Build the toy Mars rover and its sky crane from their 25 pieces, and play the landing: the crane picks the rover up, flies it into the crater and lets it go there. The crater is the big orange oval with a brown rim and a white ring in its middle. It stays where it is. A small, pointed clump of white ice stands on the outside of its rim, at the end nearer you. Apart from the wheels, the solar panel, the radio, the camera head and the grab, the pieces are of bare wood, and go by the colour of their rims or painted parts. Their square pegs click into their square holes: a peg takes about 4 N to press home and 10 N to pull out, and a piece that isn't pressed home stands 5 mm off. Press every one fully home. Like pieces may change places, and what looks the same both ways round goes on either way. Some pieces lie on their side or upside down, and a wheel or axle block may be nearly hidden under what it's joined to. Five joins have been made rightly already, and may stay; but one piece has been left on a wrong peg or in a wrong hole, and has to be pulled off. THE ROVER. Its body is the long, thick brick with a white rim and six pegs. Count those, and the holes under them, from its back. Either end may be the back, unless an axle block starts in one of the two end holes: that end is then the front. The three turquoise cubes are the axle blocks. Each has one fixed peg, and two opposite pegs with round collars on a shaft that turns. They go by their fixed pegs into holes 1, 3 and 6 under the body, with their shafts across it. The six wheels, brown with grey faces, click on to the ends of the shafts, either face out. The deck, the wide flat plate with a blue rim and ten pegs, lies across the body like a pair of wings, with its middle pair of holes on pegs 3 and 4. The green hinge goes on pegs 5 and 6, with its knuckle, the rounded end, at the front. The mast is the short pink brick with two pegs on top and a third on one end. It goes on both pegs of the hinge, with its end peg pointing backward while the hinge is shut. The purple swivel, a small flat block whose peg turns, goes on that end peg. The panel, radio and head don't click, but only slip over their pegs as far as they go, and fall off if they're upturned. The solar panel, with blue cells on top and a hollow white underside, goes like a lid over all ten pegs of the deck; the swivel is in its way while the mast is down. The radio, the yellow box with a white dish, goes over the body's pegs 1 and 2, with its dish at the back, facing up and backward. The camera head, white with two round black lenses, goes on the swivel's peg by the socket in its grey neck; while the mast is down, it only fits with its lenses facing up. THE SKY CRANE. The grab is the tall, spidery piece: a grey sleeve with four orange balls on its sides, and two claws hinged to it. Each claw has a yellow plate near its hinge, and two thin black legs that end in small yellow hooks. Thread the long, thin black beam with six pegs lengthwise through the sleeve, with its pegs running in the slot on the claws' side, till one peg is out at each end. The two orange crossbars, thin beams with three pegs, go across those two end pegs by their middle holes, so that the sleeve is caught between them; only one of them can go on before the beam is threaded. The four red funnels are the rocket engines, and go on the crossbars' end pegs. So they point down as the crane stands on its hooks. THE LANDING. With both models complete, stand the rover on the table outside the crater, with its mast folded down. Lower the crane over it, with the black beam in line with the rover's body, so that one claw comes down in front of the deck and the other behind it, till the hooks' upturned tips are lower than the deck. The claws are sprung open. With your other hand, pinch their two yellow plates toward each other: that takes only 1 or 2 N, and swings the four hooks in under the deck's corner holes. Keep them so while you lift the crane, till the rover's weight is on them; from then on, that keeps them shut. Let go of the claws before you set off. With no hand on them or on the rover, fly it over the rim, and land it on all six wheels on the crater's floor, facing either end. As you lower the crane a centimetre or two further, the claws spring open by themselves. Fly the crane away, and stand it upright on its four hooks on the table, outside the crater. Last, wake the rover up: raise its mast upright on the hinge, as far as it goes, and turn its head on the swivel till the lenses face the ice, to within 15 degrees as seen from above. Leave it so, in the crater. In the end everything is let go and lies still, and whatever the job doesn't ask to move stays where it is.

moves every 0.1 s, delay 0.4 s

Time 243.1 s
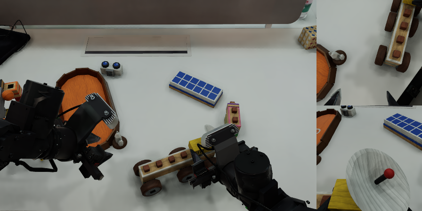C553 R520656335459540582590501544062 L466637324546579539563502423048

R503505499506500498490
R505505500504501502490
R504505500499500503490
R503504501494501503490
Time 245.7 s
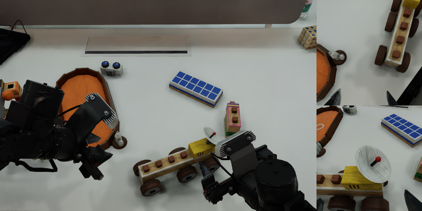C553 R528645326461545580589494546087 L466637324546579539563502423048

R511488525486492487500
R507492534486490488500
R504500545485487490500
R503503551484485492500
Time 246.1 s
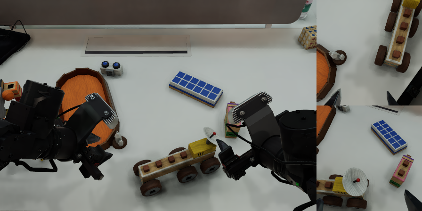C553 R535629330467558575586485550087 L466637324546579539563502423048

R502514550486485495500
R499524544488486497500
R496536541491488499500
R494542541494490500500
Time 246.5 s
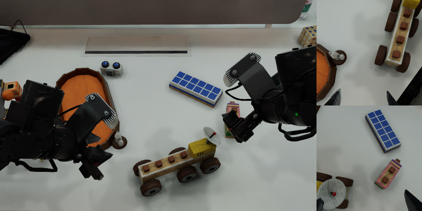C553 R538627347469575559577483561087 L466637324546579539563502423048

R494545542495491501500
R494544543496491502500
R495539539496491503500
R495535534496492503500
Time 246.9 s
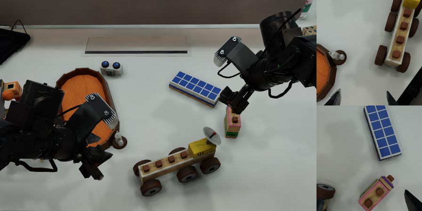C553 R538639365467584542567490574087 L466637324546579539563502423048

R495527527497493503500
R495523521497494503500
R496515514498496503500
R497510509498497503500
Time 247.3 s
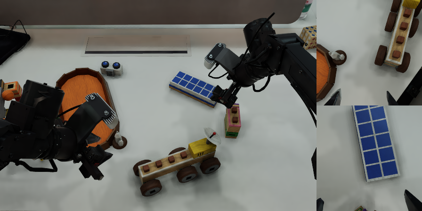C553 R536657381463587533560495580087 L466637324546579539563502423048

R497502504499498502500
R497497500
R497495498
R497495499
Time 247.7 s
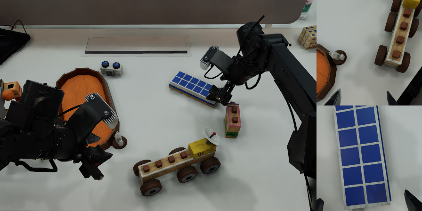C553 R536667390460587528555498583087 L466637324546579539563502423048

R497496499
R497496499
R497497499
R498498499
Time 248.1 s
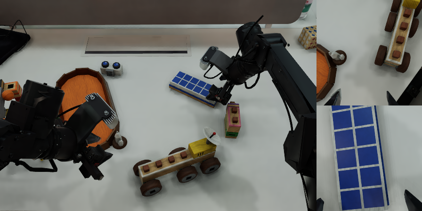C553 R536668390460588527555499584087 L466637324546579539563502423048

hold
hold
hold
R495508503
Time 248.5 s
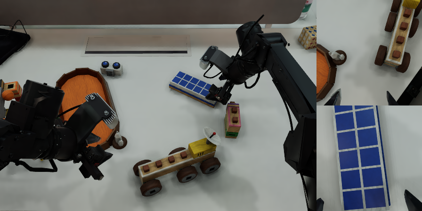C553 R535667390459587527554500584087 L466637324546579539563502423048

R489517506
R487524509
R486526509
R491519508
R495513507
R499506506
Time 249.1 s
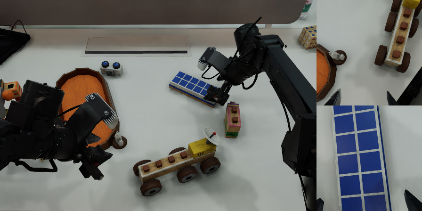C553 R533671391458587527554500584087 L466637324546579539563502423048

R501503505
R501502503501502499463
R502502501500502499463
R502501501500501499476
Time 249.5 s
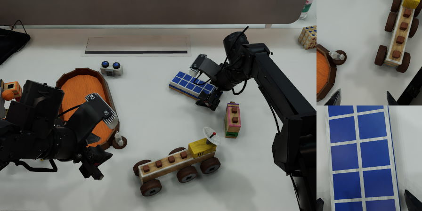C553 R529677393458587526553500585087 L466637324546579539563502423048

R502499500500501499488
R501499501500501500488
R501500501501501500488
hold
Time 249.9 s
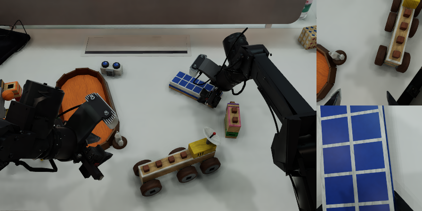C553 R529678393458587527554500584064 L466637324546579539563502423048

hold
hold
hold
R503488499 L493494499501498500500
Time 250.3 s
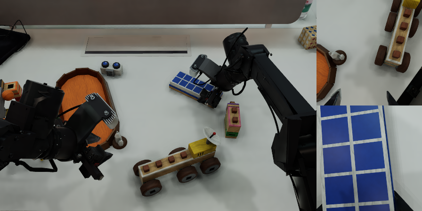C553 R529678393458587527554500584064 L466637324546579539563502423048

R505476498 L486489498501496499500
R499463494 L481485497501494499500
R493456492503500501490 L481485496501494499500
R480451486505501502490 L485487496501495499500
R468446485508502503490 L489491497500496499500
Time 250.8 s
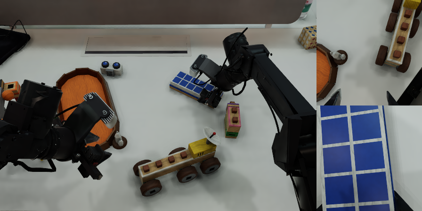C553 R530676393460588527555499584064 L463635324546579542565502424048

R459440485511503505490 L494496498
R458438485512504505490 L498498499
R462440485511505506490
R465443485510505507490
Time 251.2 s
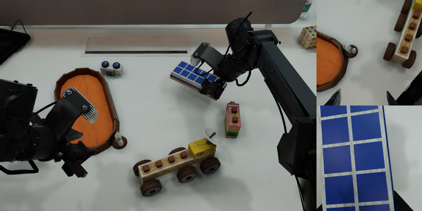C553 R527661389461587531557496582064 L458631323544577546570503428048

R469456479504506506490
R473466473500508505490
R476481460492512502490
R478490451487515500490
